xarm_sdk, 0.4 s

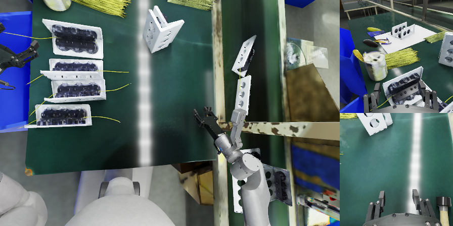R 382 -272 102, 71 39 -59, 33 -92 -21, 50. L 466 312 229, 93 -26 -25, -28 -96 -3, 70. Camera 297 37 701, 9 -28 -96, 13 -95 29
right.set_servo_cartesian([382.0, -272.1, 101.9, -160.7, -51.2, 4.6])
right.set_gripper_position(607)
left.set_servo_cartesian([465.9, 312.1, 229.4, -172.2, -75.1, -23.8])
left.set_gripper_position(850)

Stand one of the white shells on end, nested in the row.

right.set_servo_cartesian([282.3, -335.9, 93.0, -167.9, -48.4, 14.5])
right.set_gripper_position(611)
